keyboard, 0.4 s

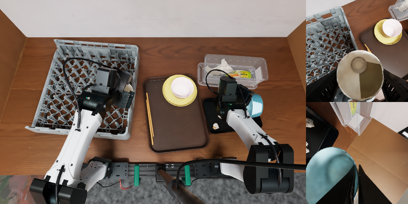R 439 719 304, 88 32 35, 7 -82 57, 7. L -116 686 293, 22 85 49, 91 0 -41, 74. Camera 900, 1 94 35, 100 -1 0

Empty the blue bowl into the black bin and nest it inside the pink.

R> d5 r20 w7 i5 e2 j15 x7 L> x13
